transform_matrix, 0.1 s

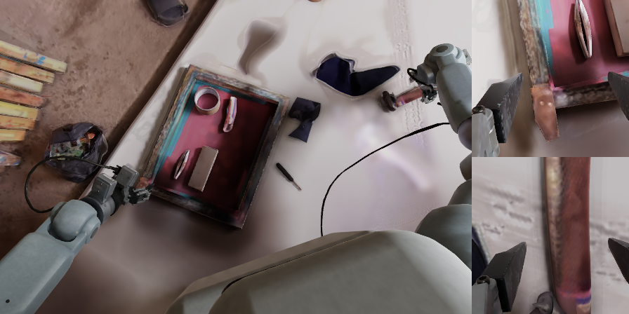R 393 -689 51, 7 -27 -96, -99 -10 -4, 67. L 375 234 152, 35 -40 -85, -75 -66 0, 68. Camera 129 35 1206, 21 -7 -98, -32 -95 0
right matrix: 0.085 -0.994 0.070 0.393 -0.959 -0.100 -0.266 -0.689 0.271 -0.044 -0.961 0.051; gripper: 0.067
left matrix: 0.561 -0.749 0.351 0.375 -0.636 -0.662 -0.396 0.234 0.529 -0.002 -0.849 0.152; gripper: 0.068

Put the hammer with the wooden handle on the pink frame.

right matrix: 0.083 -0.995 0.063 0.391 -0.959 -0.097 -0.267 -0.692 0.272 -0.038 -0.962 0.038; gripper: 0.066
left matrix: 0.561 -0.749 0.351 0.375 -0.636 -0.662 -0.395 0.234 0.529 -0.002 -0.849 0.152
